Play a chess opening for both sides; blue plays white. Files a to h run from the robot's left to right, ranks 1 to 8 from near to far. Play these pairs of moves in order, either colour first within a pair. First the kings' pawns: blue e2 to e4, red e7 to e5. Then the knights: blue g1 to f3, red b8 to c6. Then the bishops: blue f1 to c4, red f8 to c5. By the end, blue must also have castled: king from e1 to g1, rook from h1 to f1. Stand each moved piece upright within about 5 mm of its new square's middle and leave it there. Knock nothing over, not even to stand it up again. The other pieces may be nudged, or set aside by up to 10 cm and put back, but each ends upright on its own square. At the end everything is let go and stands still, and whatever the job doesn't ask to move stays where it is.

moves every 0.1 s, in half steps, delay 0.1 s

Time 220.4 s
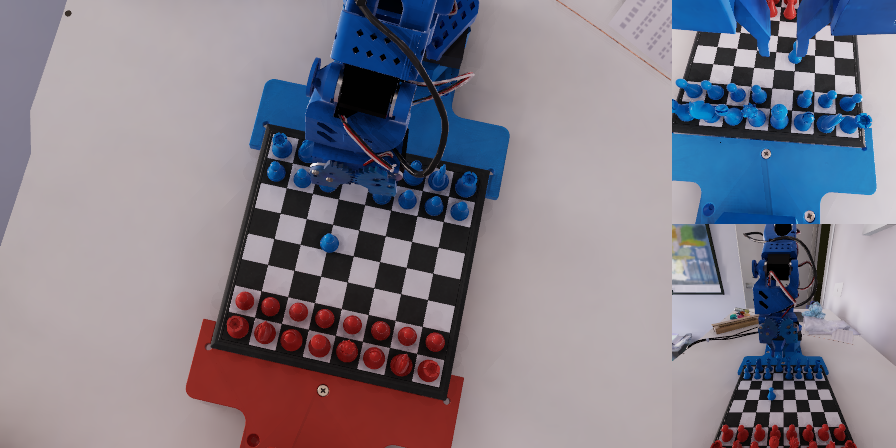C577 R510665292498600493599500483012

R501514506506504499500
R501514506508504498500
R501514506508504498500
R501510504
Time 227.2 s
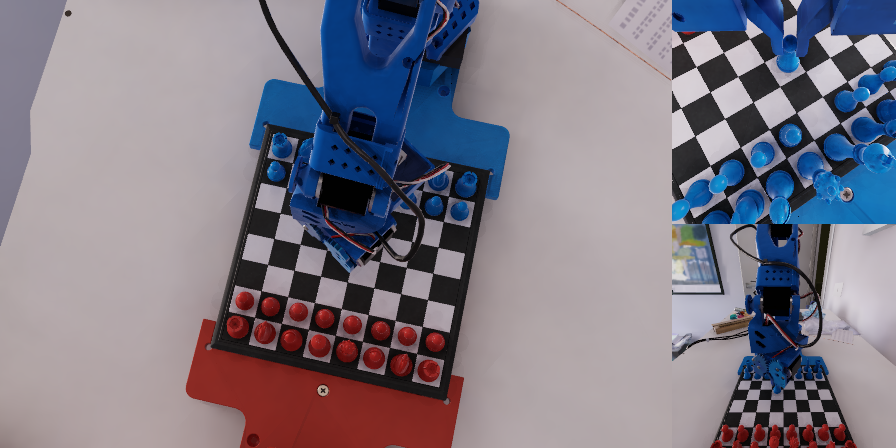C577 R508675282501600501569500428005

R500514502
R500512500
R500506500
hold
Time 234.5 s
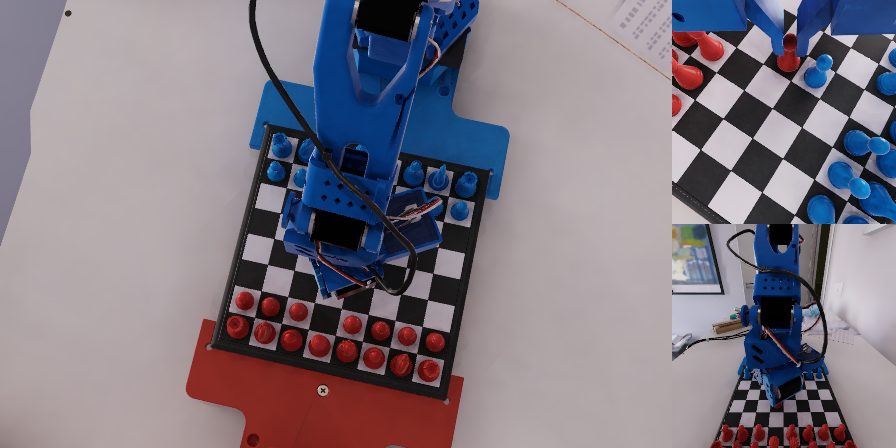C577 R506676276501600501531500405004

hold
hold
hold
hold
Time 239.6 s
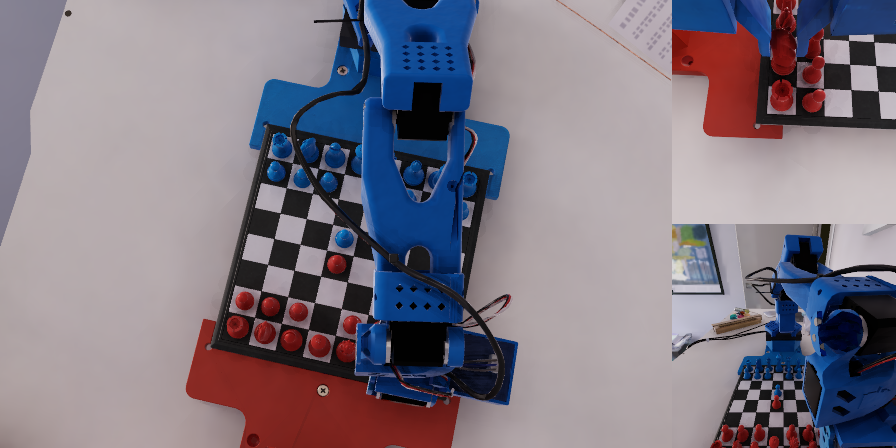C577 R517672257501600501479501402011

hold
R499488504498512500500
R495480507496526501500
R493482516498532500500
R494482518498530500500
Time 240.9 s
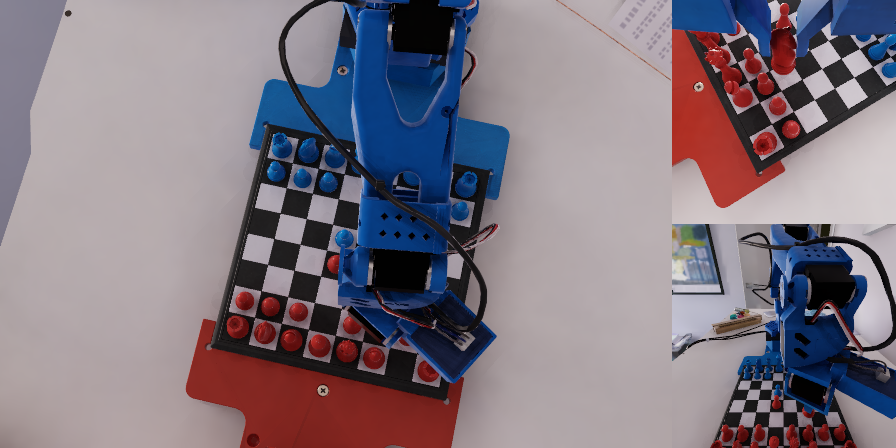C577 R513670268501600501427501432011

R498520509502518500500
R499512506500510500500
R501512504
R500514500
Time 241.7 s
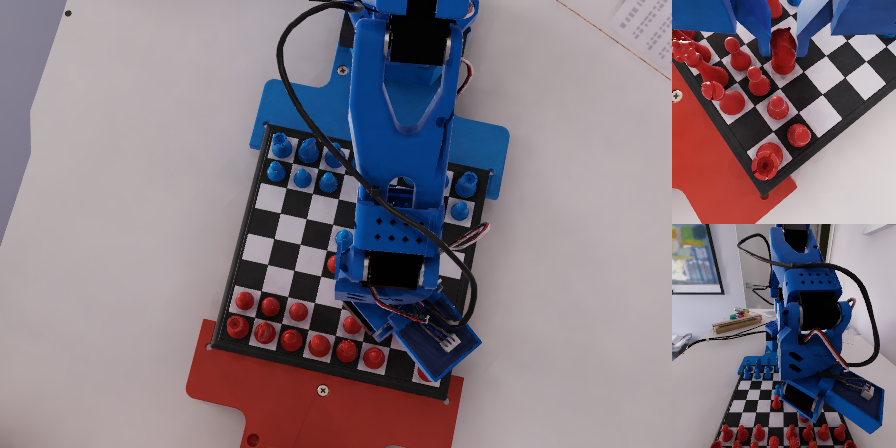C577 R512675269501600500422501437011

hold
hold
hold
hold
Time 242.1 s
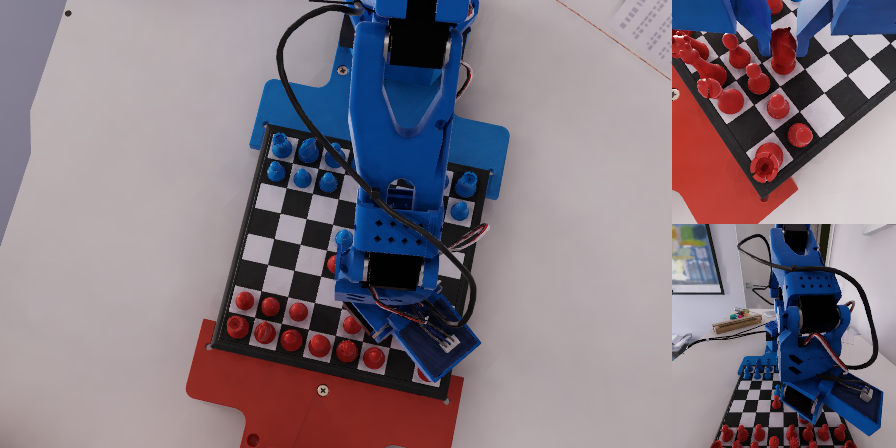C577 R512675269501600500422501437011

hold
R500500500500502500514
R502500500500502500506
R506480501500498500500
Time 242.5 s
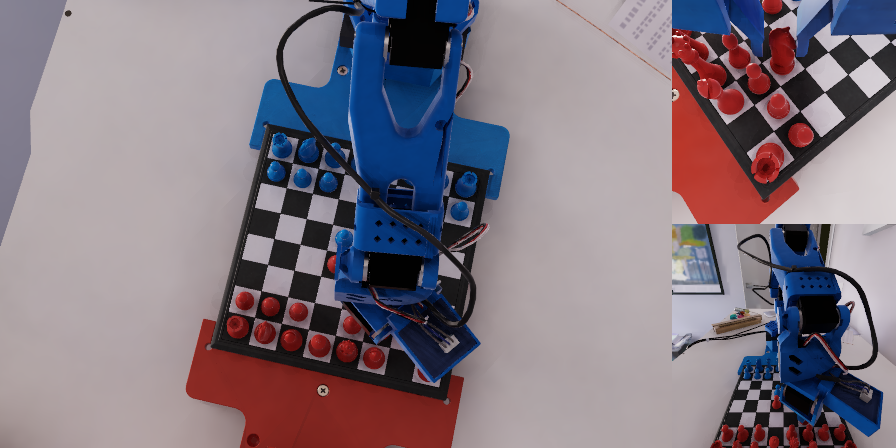C577 R512675269501600500421500438020

R511460502500494500500
R491464526
R472476549498496500500
R474488542
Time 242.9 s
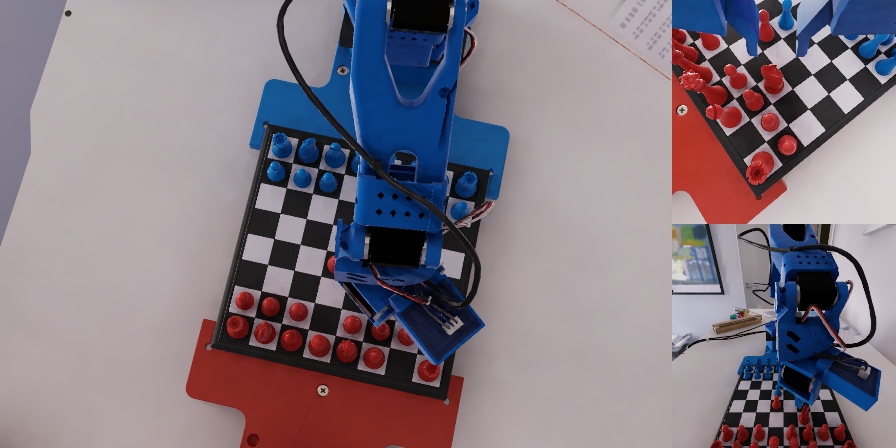C577 R510670275501600501422501438017

R476494542
R473496555496494501500
R479498543
R480498541498494500500
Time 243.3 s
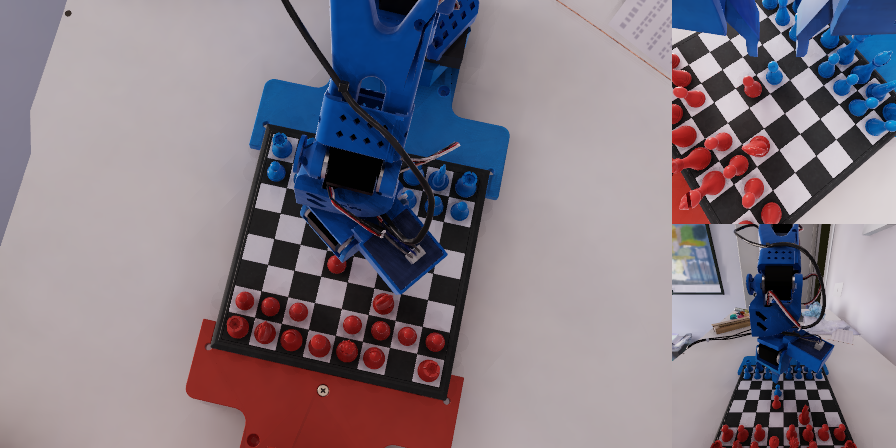C577 R505669285501600500423501437017

R477500546498492500500
R479502543
R489500523
R491498516
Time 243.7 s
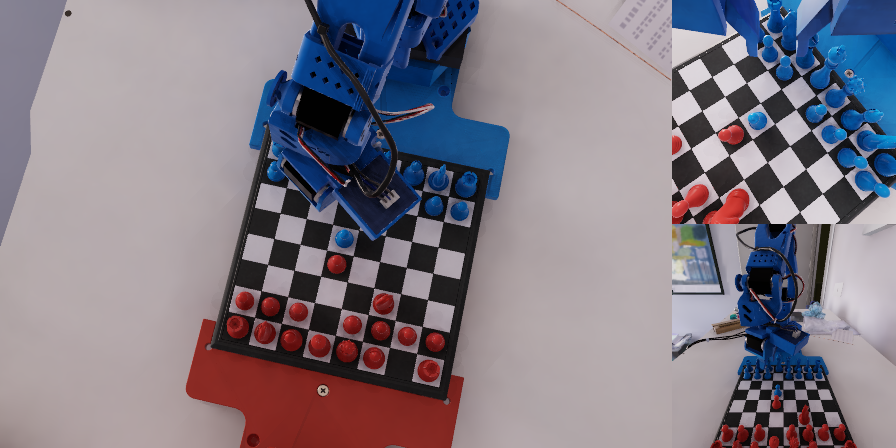C577 R502670293501600501424501435017

R488498521498494500500
R488500521
R491500514
R492498512
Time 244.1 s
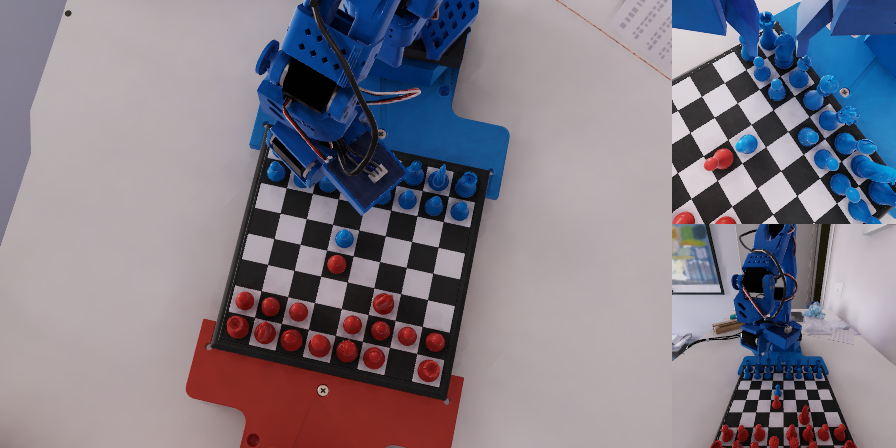C577 R499670298501600501425501434017

R492498512
R494500511
R494500511498496500500
R494498510
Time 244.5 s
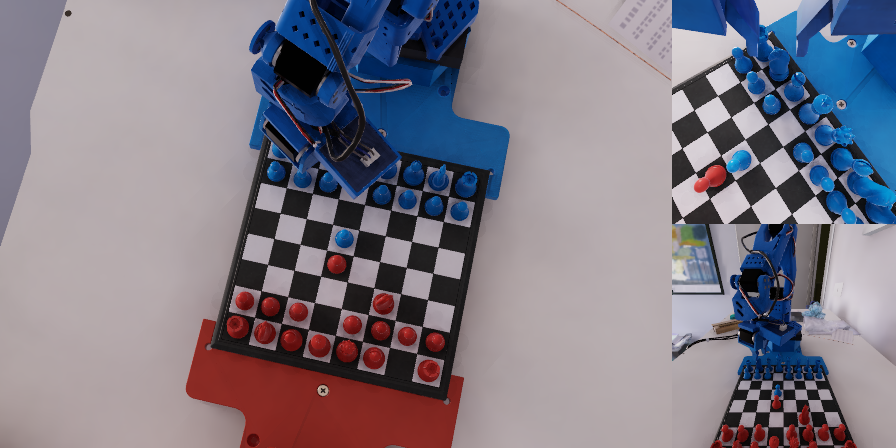C577 R498670300501600501425501433017

R495498503
hold
hold
hold
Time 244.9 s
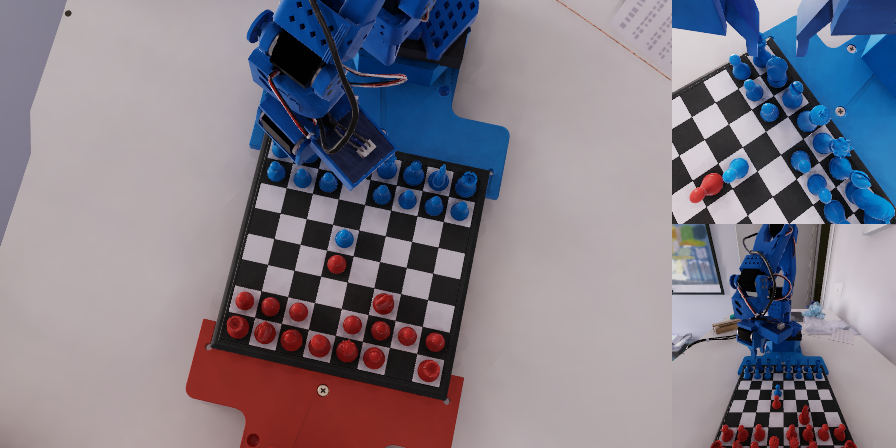C577 R498670301501600500425501433017

R500508500
R500518502502498498500
R503526503
R500526500
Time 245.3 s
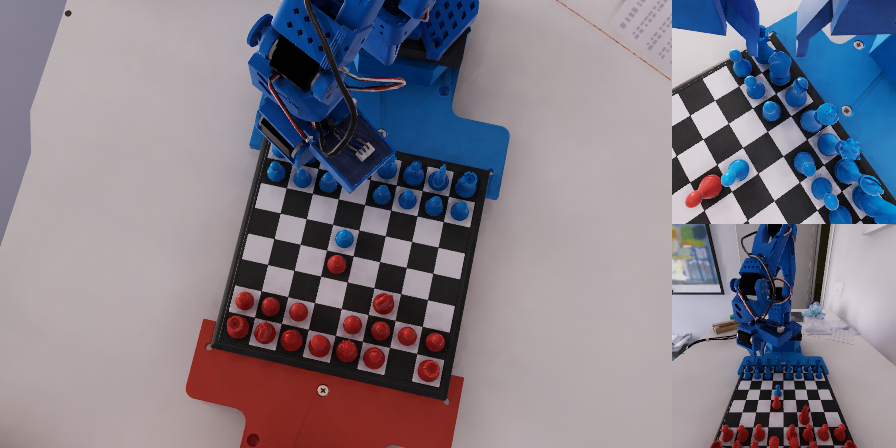C577 R497673301500600499426499433017

R500516502
R498506498
R494504493498498500500
R494502493498498502495
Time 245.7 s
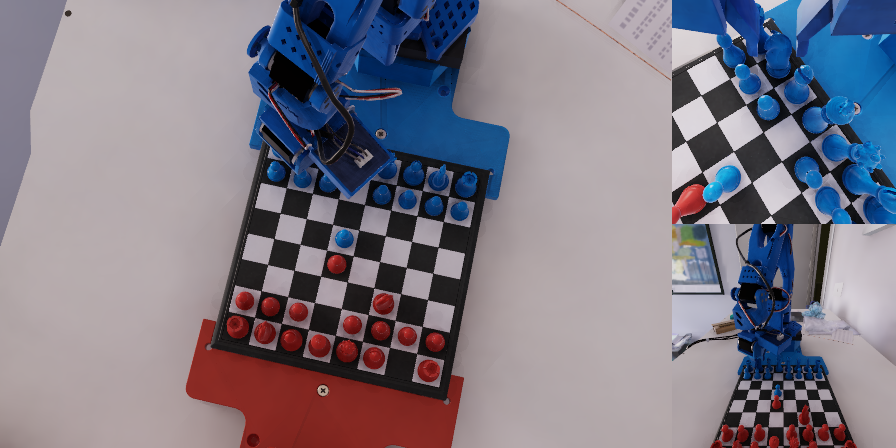C577 R497675301501600500426501433017

R497500497498498502495
R498500498498500500495
R500500498500500500495
R500500498500500500495
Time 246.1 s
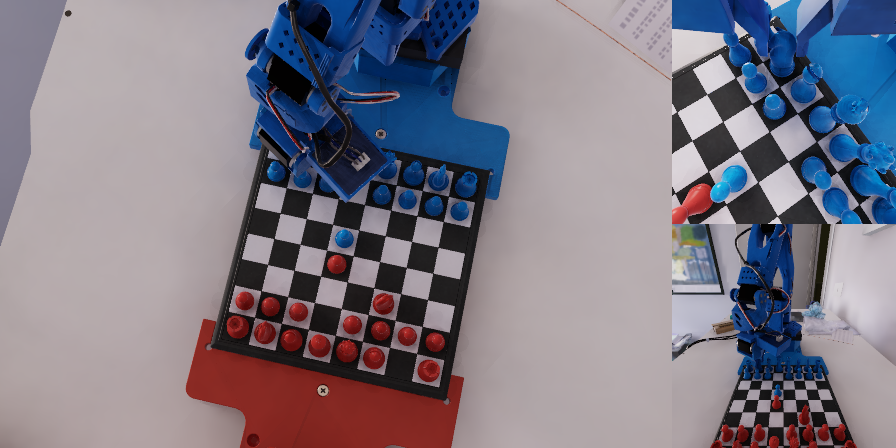C577 R497675300500600499426500432012

R500500500500500500495
R500500500500500500495
R500486498500500500507
R500472500
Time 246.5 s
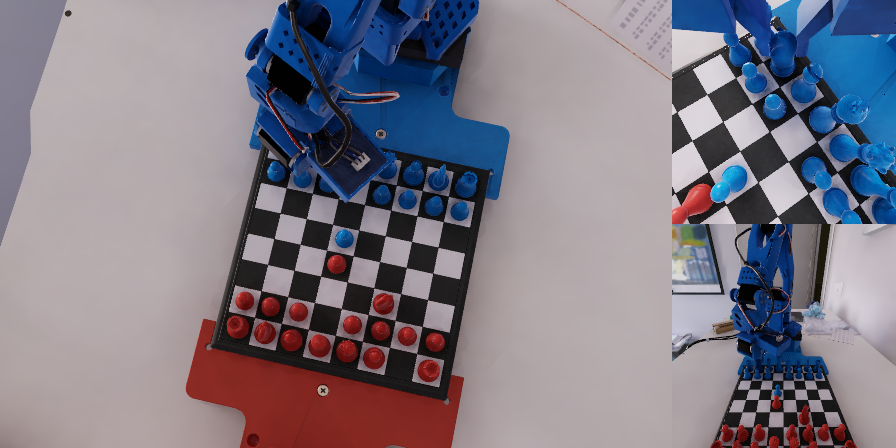C577 R497675300500600500426500432012

R500480498
R500494500
hold
hold
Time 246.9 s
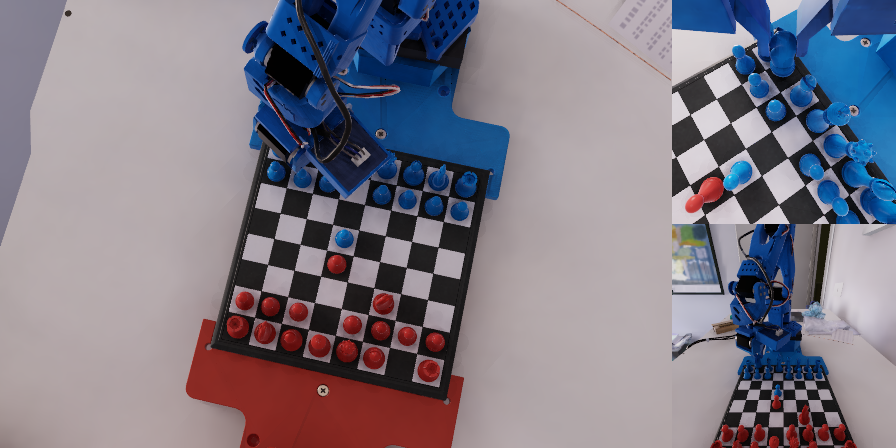C577 R497672300500600500426500432012

R504480491
R508462480500504500500
R513472465500506500500
R516490460502506500500
R514508462502506500500
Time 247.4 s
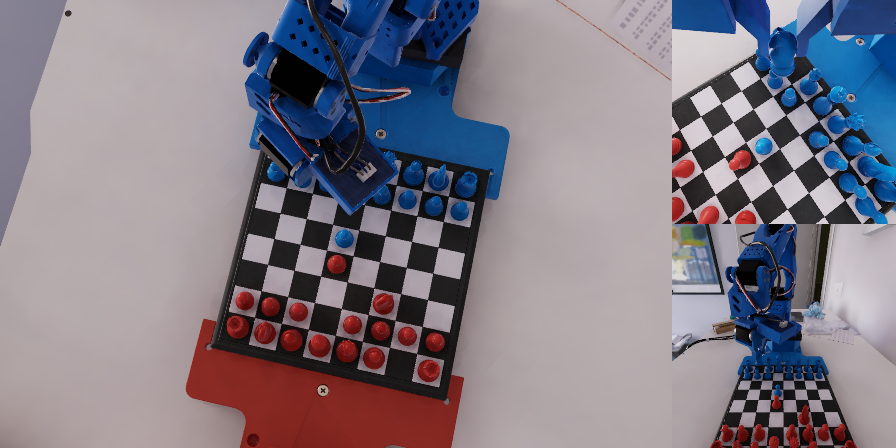C577 R498667294500600499424499435012

R511516467500506500500
R508516472
R503508485
R501510496
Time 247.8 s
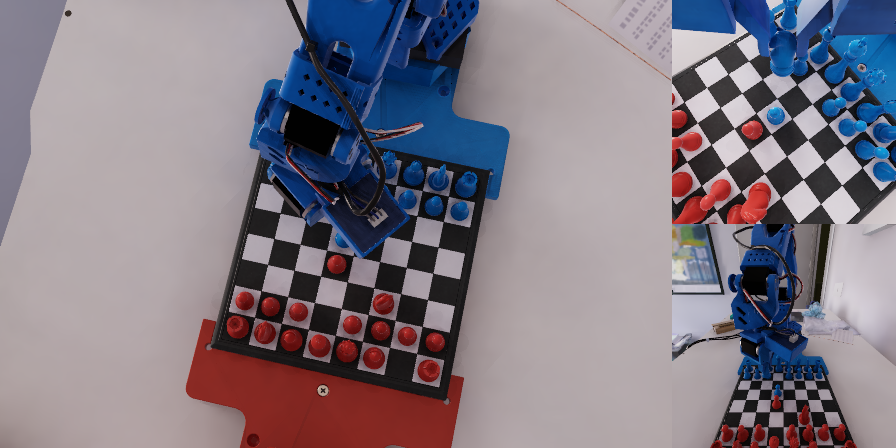C577 R500670289501600500423501436012

R502516498
R502518502
R503516503502502500500
R503516503
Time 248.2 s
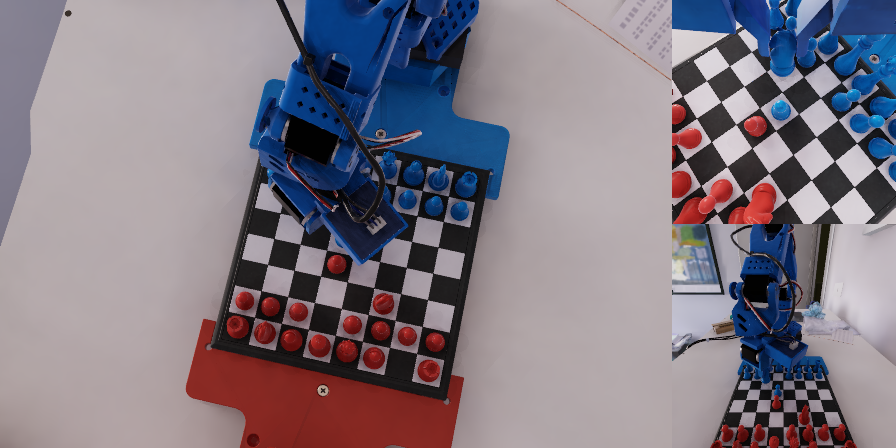C577 R500672289500600499423500437012

R502516502
R503516503
R502508502
R503502503
